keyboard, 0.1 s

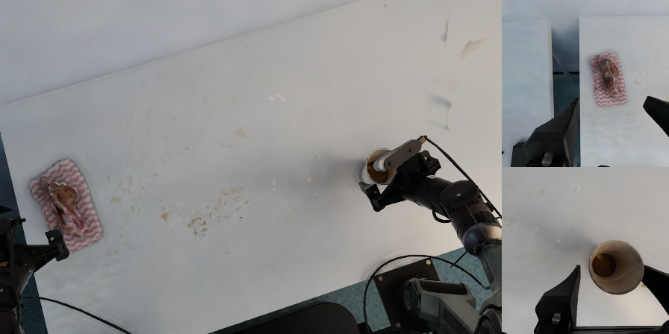R 268 937 224, -31 84 44, 84 2 55, 96. L -398 873 82, -16 84 52, 95 -1 31, 98. Camera 1010, 0 97 25, 100 0 0

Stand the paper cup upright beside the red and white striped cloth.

R> a1 f3 w1 x10 L> r1 s3 i1
